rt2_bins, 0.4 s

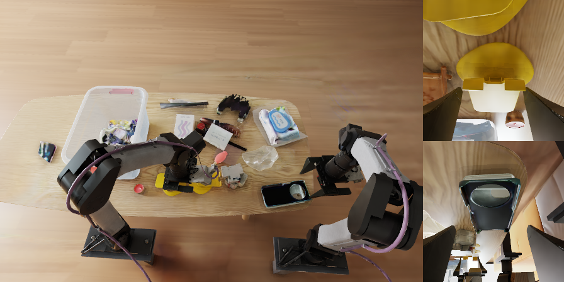R 205 -308 87, -8 18 -98, -98 -20 4, 86. L 213 165 32, 1 0 -100, -100 4 -1, 73. Camera -137 3 865, 54 3 -84, 6 -100 0

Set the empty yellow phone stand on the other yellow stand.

0 127 119 148 128 129 127 0 128 128 128 128 128 127 43
